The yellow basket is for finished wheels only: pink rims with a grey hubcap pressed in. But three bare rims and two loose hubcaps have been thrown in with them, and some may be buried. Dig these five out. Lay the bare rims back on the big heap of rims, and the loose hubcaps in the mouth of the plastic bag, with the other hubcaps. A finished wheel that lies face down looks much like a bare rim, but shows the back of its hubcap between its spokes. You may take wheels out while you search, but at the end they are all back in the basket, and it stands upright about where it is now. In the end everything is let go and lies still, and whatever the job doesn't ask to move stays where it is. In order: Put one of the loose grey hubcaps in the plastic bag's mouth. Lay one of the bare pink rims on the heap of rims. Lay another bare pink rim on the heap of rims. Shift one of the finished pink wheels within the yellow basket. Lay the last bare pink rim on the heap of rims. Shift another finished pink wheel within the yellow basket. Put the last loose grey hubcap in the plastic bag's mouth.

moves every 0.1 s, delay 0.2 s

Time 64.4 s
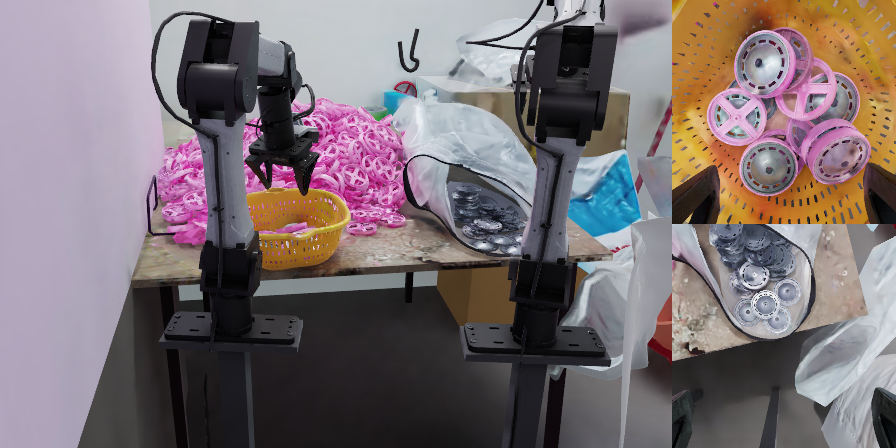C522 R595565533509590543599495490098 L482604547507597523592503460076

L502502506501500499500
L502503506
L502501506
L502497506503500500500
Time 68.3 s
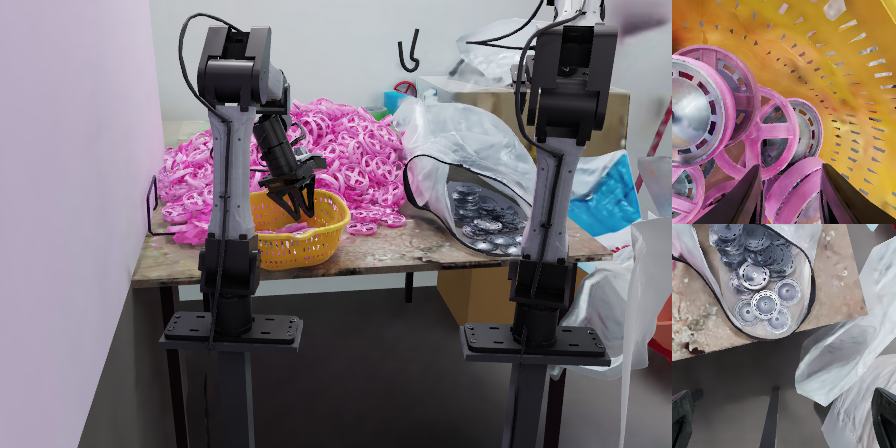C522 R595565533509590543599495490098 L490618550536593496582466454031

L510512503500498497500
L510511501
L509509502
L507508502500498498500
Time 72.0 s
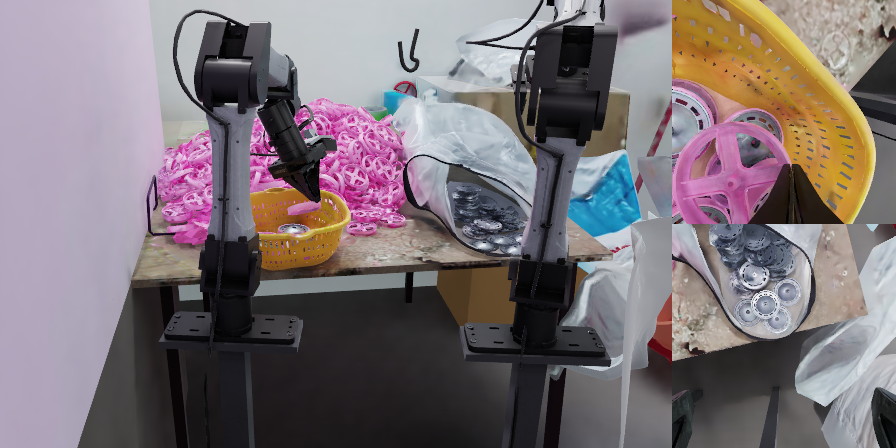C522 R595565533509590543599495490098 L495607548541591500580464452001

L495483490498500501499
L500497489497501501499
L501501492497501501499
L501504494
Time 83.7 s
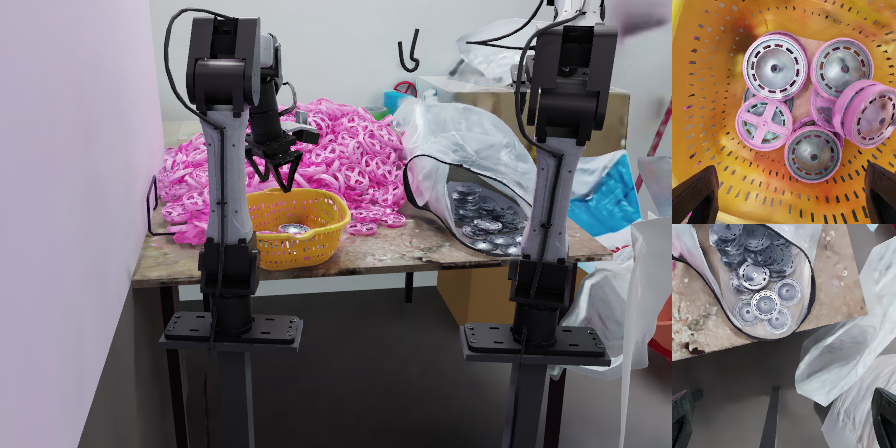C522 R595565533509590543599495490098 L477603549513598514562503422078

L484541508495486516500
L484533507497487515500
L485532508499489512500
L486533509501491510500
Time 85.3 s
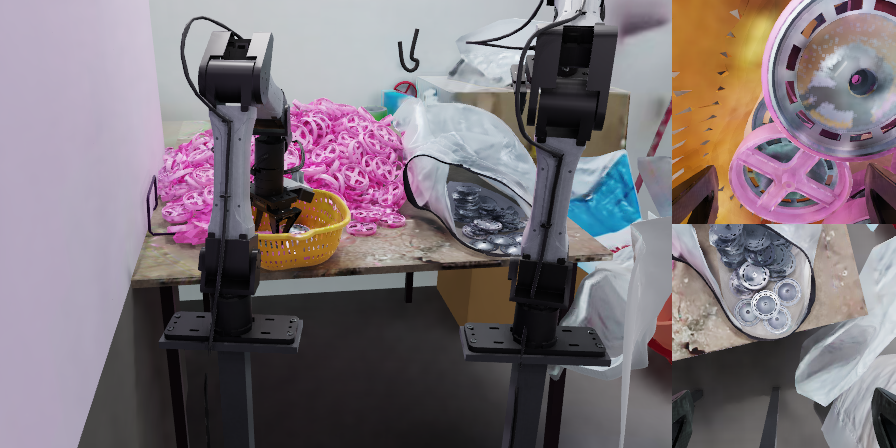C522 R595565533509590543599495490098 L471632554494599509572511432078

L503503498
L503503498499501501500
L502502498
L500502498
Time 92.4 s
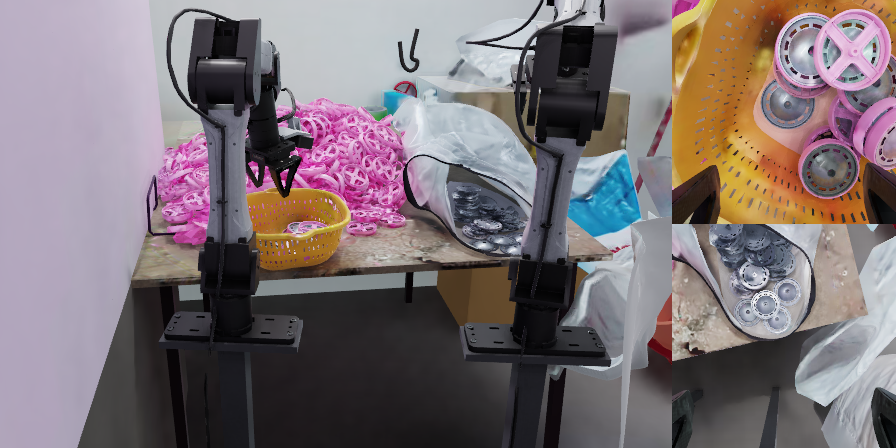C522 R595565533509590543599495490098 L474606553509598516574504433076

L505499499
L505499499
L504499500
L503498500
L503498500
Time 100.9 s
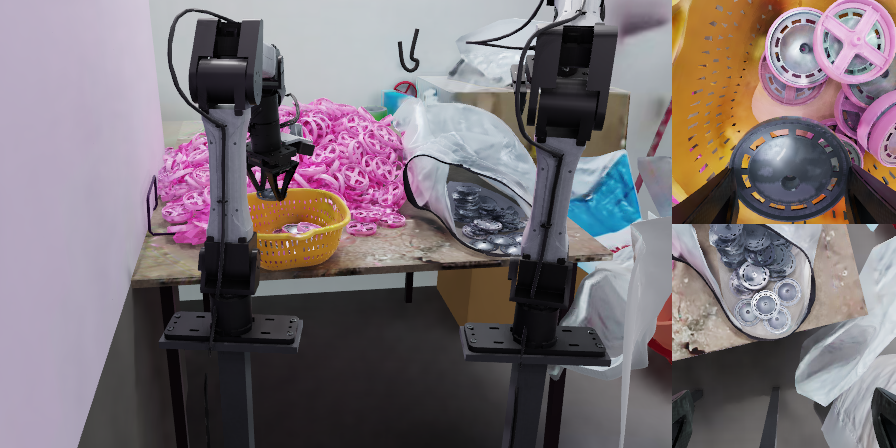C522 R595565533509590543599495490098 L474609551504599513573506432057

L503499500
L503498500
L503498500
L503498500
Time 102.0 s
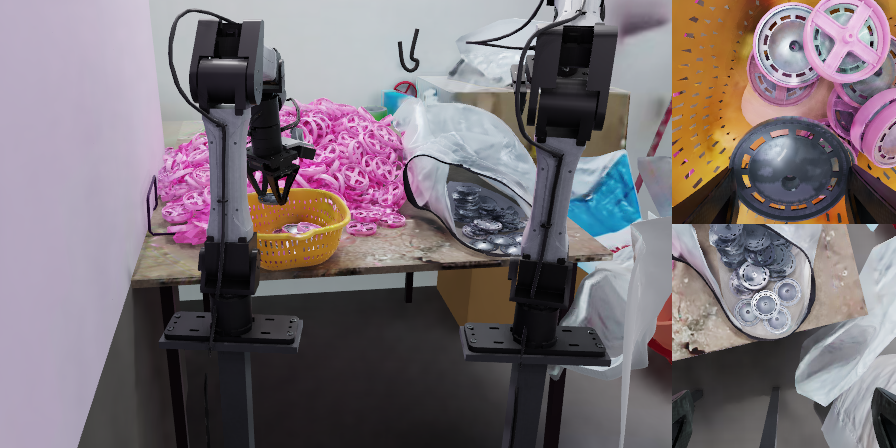C522 R595565533509590543599495490098 L475611551506599510573503432057

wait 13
L512490502501500499500
L525482503
L537482505503501496500
L542488503503500494500
L541497500502498493500
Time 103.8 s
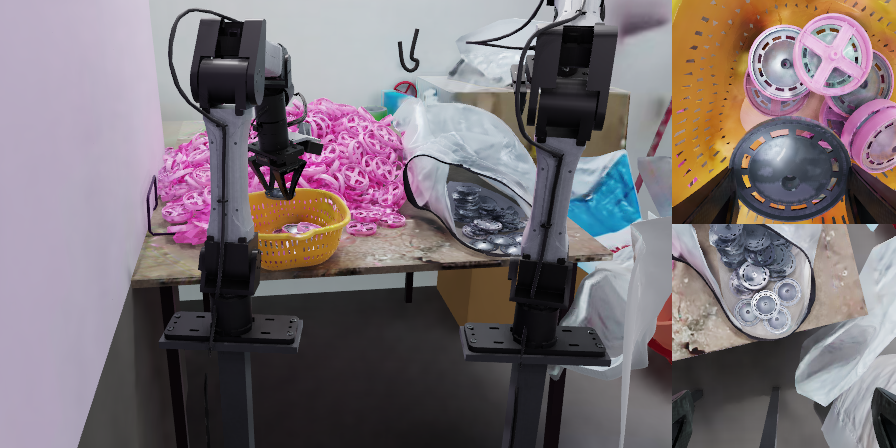C522 R595565533509590543599495490098 L480607552507599513570505429057

L542499503504498492500
L544499506506498491500
L545500509507498490500
L531501507505496492500
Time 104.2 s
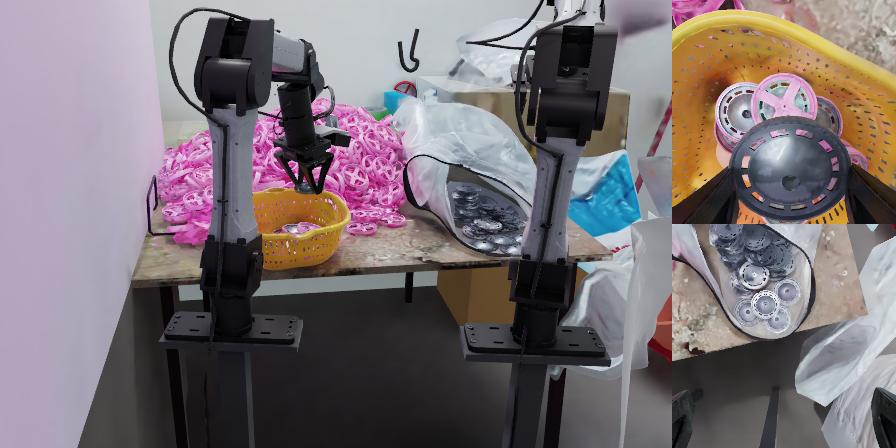C522 R595565533509590543599495490098 L494605551514598516567502426057

L530503507504496493500
L533504507504497493500
L541505508505498493500
L532507506504498494500
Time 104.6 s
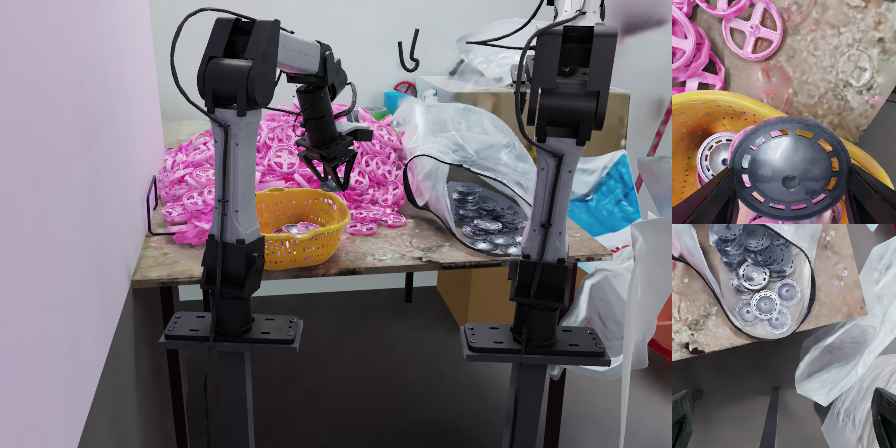C522 R595565533509590543599495490098 L506603553522595522566502425057

L532509508503497495500
L534510509502496495500
L541510511503497495500
L532507510503497496500
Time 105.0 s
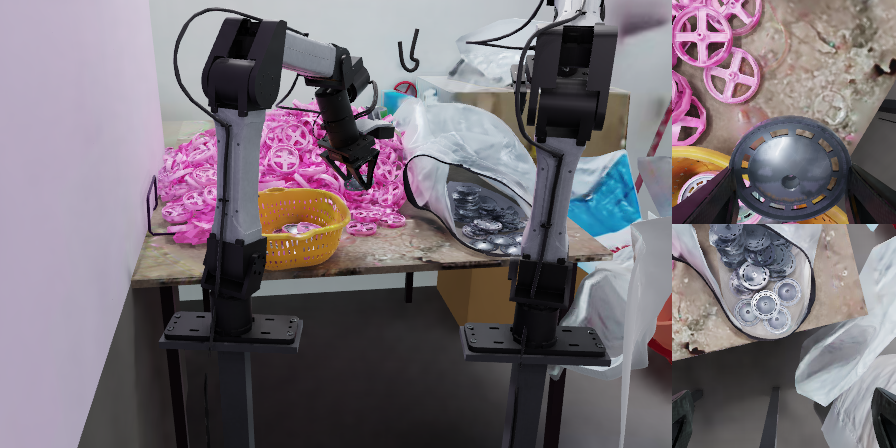C522 R595565533509590543599495490098 L517603553528593525565502424057

L532502514505496495500
L535499516505496495500
L543500518506496495500
L533502515505496496500
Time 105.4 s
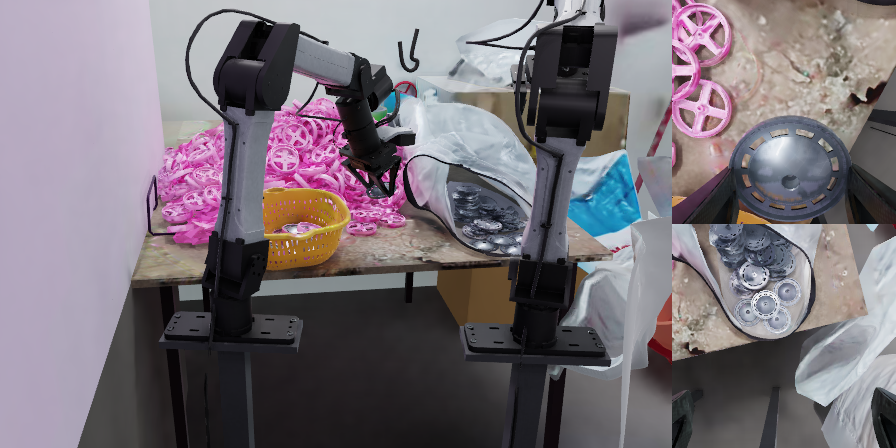C522 R595565533509590543599495490098 L527606552531592525563500422057

L532503514505496497500
L533502515505495497500
L542502518506496496500
L532502514505496496500
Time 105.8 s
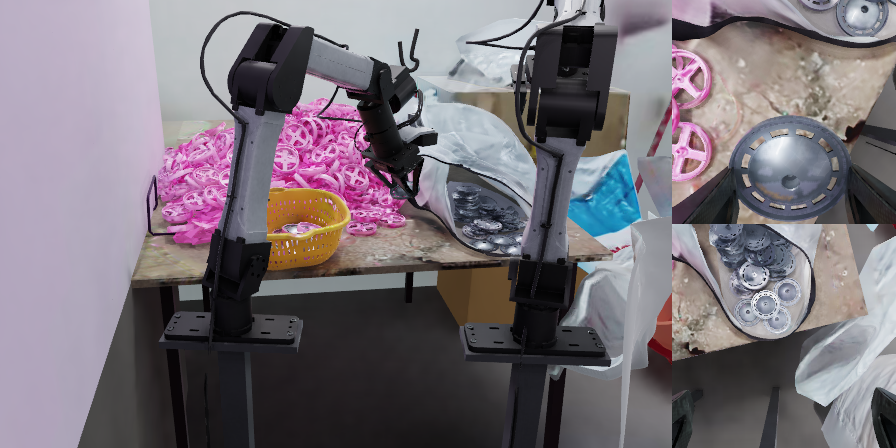C522 R595565533509590543599495490098 L539606554535590527562499422057

L532503514504496496500
L534502515505496496500
L543502518506496495500
L533503514505496496500
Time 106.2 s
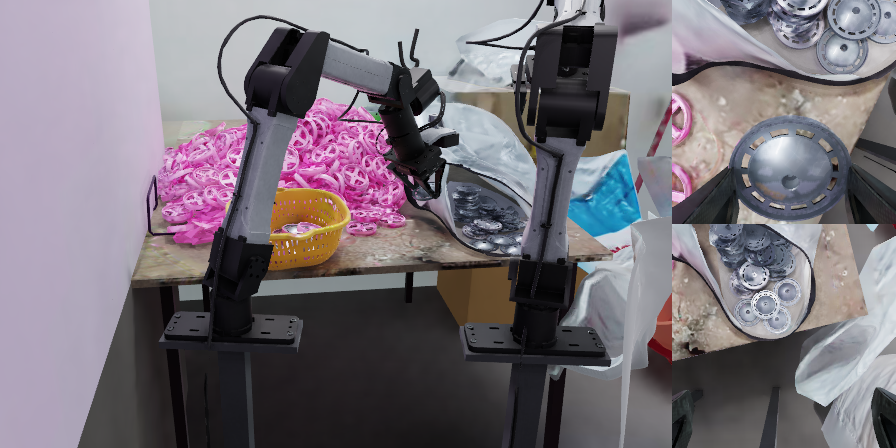C522 R595565533509590543599495490098 L550607555538588529562499421057

L533504512504496497500
L535503515505496496500
L543504517506496496500
L545510515505497496500
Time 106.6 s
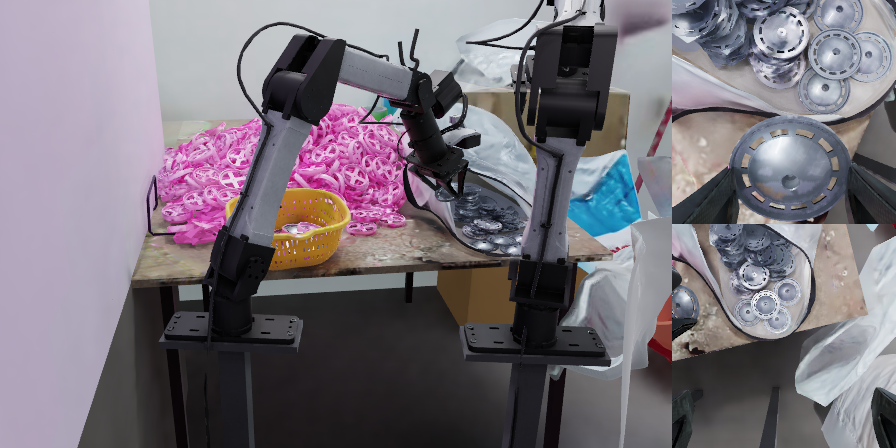C522 R595565533509590543599495490098 L561608556541586530560499420057

L545515513504497497500
L540516514504496497500
L537521515503495498500
L535524515503495498500
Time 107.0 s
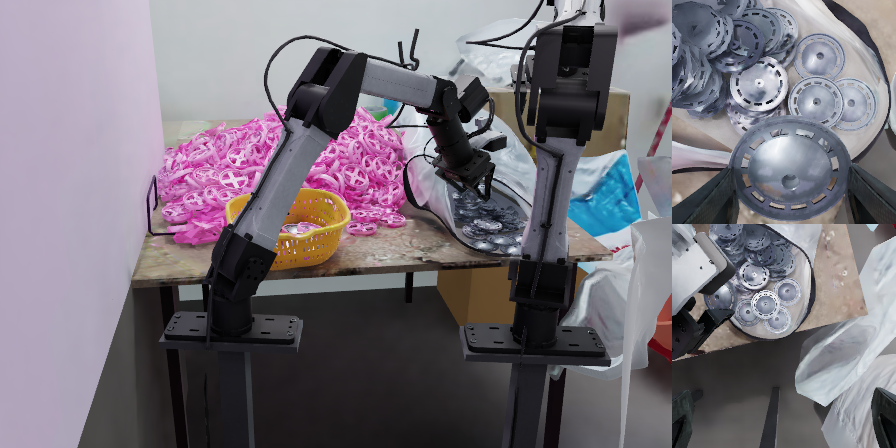C522 R595565533509590543599495490098 L576610558545583533559500419057

L531524514502495499500
L528523515503494498500
L526521517504492498500
L516526512503494499500
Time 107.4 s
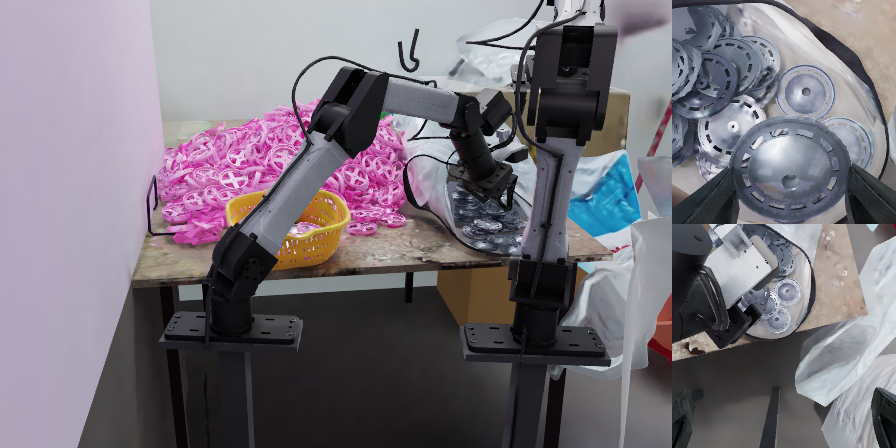C522 R595565533509590543599495490098 L588617560546582534559500420057

L508532507501496500500
L501527504500497501500
L499522506500497501500
L499517506501497500515
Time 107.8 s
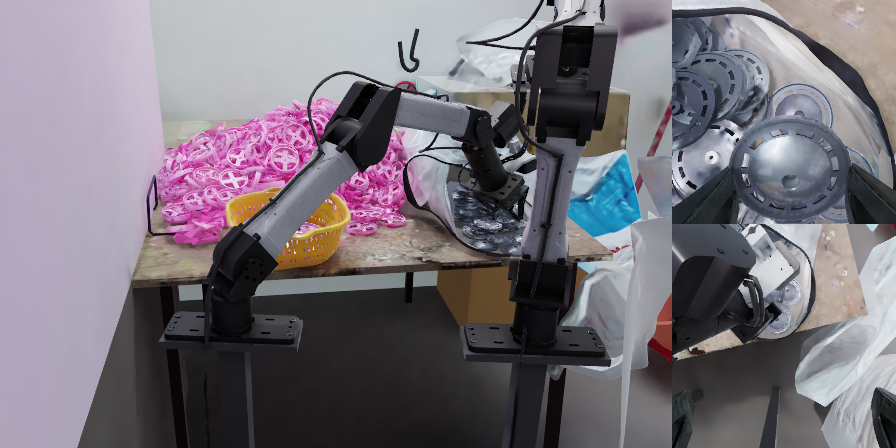C522 R595565533509590543599495490098 L593622561546581535561500420057

L499515506501497500515
L499514506501497501509
L499511506501497500500
L500510507501497500500
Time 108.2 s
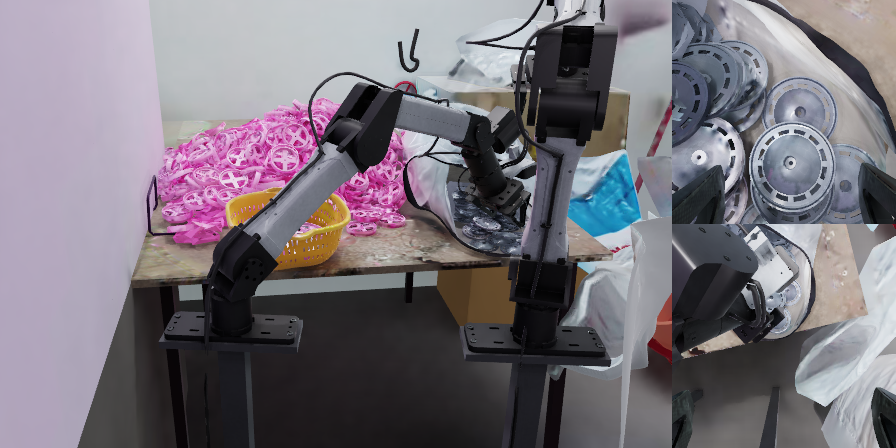C522 R595565533509590543599495490098 L593624561546582535561500420071

L500510506501497500500
L496501504501497500500
L493492501501497500500
L487475497501497500500
L482456494501497500500
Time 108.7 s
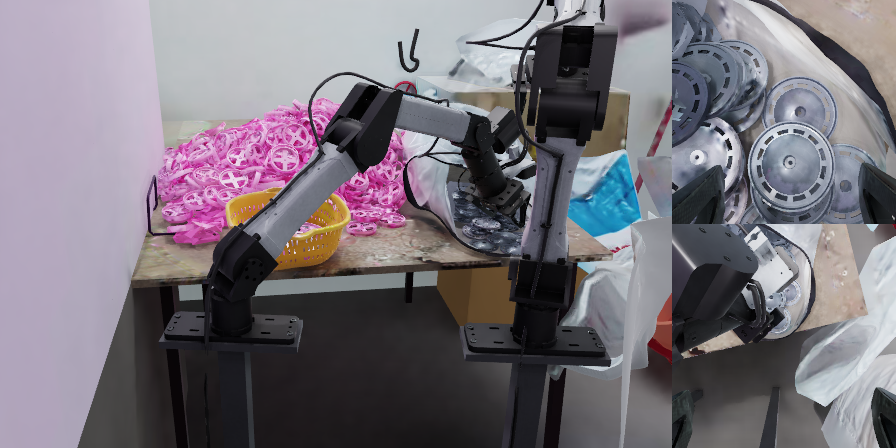C522 R595565533509590543599495490098 L593625561546582535561500420071

L482438493502497498500
L482431494503497497500
L486451497503497498500
L490474499502497500500
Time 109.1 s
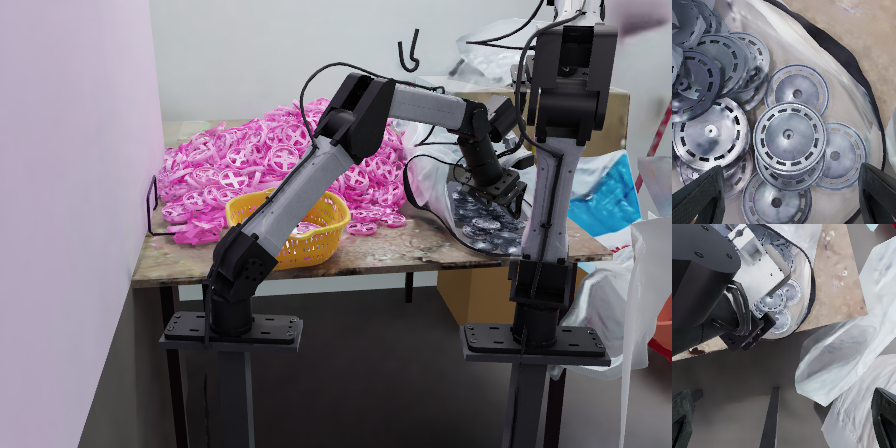C522 R595565533509590543599495490098 L589616558545583534561500420071

L494491502501497501500
L495495503501497501500
L497494504501497499500
L499493505502497499500
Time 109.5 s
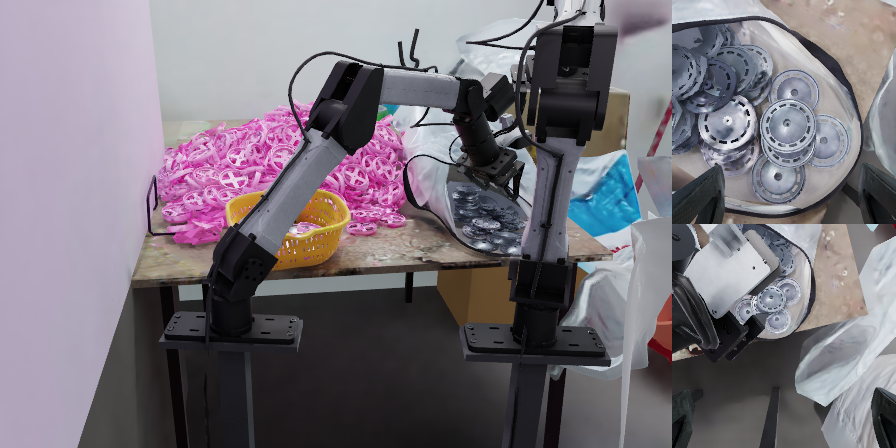C522 R595565533509590543599495490098 L586608556545582535561500420071

L499492505502497499500
L499492506502497499500
L499492505502497499500
L500492506502497498500
L500493506502497498500
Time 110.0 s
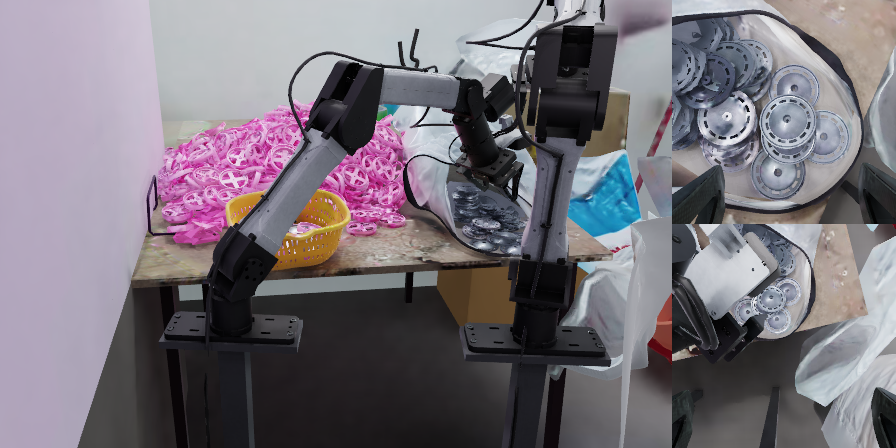C522 R595565533509590543599495490098 L586608556544583534561500420071

L500493506502497498500
L499493506502497499500
L499493506503497499500
L499493506503497498500
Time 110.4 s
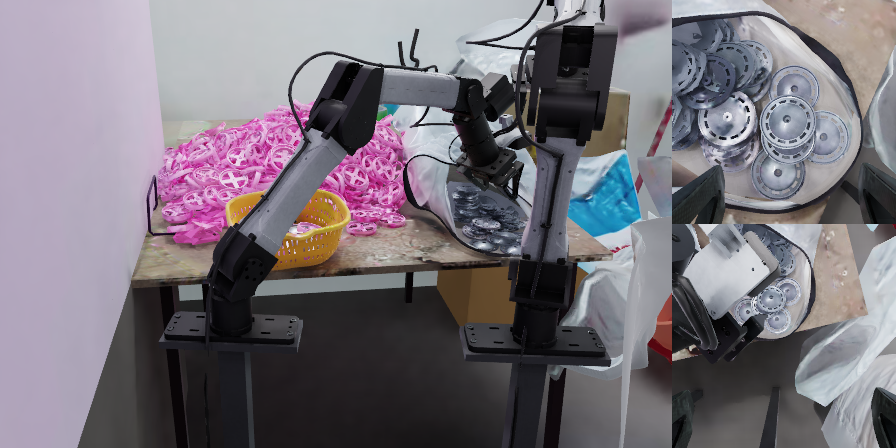C522 R595565533509590543599495490098 L586608556544583534561500420071

L500493506502497498500
L500493506502497498500
L500493506502497498500
L500493506503497498500
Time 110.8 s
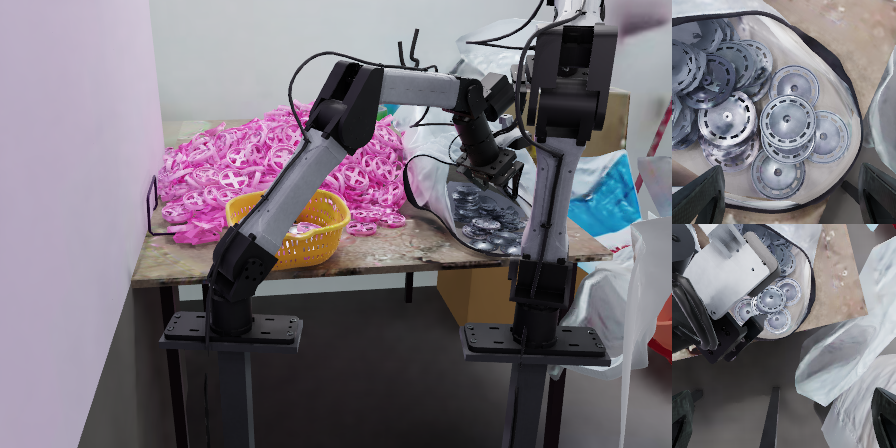C522 R595565533509590543599495490098 L586608556544583534561500420071

L499493506503497498500
L499493506503497498500
L500493506502497498500
L500493506502497498500
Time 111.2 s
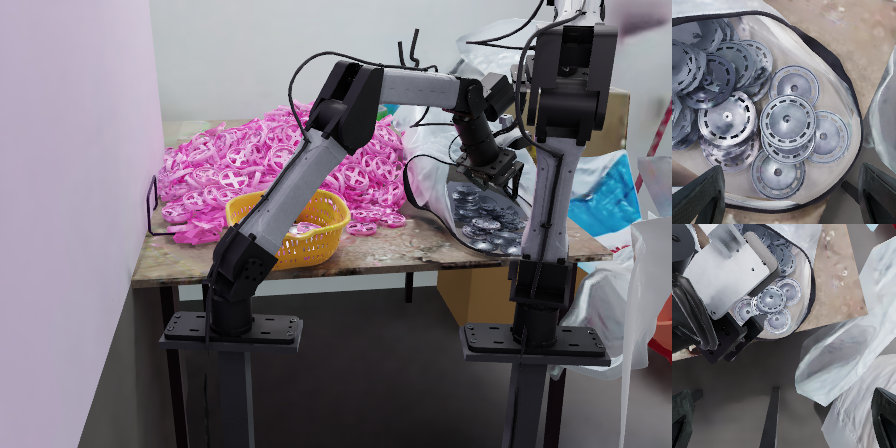C522 R595565533509590543599495490098 L586608556544583534561500420071

L500493506502497498500
L500493506503497498500
L500493506503497499500
L500493506502497498500
L500493506502497498500
L500493506502497498500
L500494506502497498500
L500493506502497498500
L500493505502497498500
L500493506502497498500
L500493506502497498500
L500493506503498498500
done
